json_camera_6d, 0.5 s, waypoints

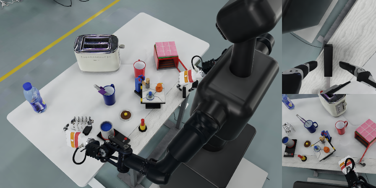R 250 -21 1369, -1 65 76, -100 -6 5, 38, tips -16 103 204, -18 163 211, -23 117 143, -43 121 142, -62 127 142. L -301 150 1143, -3 -48 88, -100 3 -2, 89, tips -1 93 182, 5 204 188, 14 135 130, 34 139 128, 53 146 127. Camera 1135, 0 -59 -81
{"right": {"position": [0.250, -0.021, 1.369], "rotation": [-0.079, 0.760, -0.646, -0.997, -0.063, 0.047], "gripper": 0.038, "thumb": [-0.016, 0.103, 0.204], "index": [-0.018, 0.163, 0.211], "middle": [-0.023, 0.117, 0.143], "ring": [-0.043, 0.121, 0.142], "little": [-0.062, 0.127, 0.142]}, "left": {"position": [-0.301, 0.150, 1.143], "rotation": [0.018, 0.876, 0.481, -0.999, 0.030, -0.018], "gripper": 0.089, "thumb": [-0.001, 0.093, 0.182], "index": [0.005, 0.204, 0.188], "middle": [0.014, 0.135, 0.130], "ring": [0.034, 0.139, 0.128], "little": [0.053, 0.146, 0.127]}}

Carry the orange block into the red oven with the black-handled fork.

{"right": {"position": [0.251, -0.011, 1.383], "rotation": [-0.081, 0.758, -0.648, -0.997, -0.065, 0.048], "gripper": 0.035, "thumb": [-0.016, 0.103, 0.204], "index": [-0.018, 0.163, 0.211], "middle": [-0.023, 0.117, 0.143], "ring": [-0.043, 0.121, 0.142], "little": [-0.062, 0.127, 0.142]}, "left": {"position": [-0.301, 0.150, 1.143], "rotation": [0.019, 0.876, 0.482, -0.999, 0.031, -0.016], "gripper": 0.095, "thumb": [-0.001, 0.094, 0.182], "index": [0.005, 0.204, 0.188], "middle": [0.014, 0.135, 0.130], "ring": [0.034, 0.139, 0.128], "little": [0.053, 0.146, 0.127]}}
